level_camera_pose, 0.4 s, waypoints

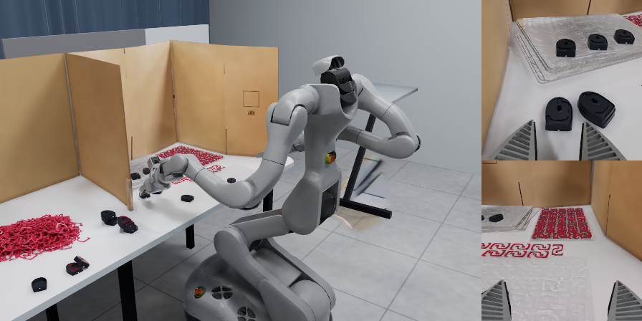R 116 685 1987, -73 43 52, 59 3 81, 119. L -393 774 1740, -43 57 70, 85 0 52, 51. Base. Camera 818, 0 34 94, 100 0 0
R529671747427543552559503581119 L402693685457557570585500552051 B500500500

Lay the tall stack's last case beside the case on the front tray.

L401695686458558570585499552052 B499500500
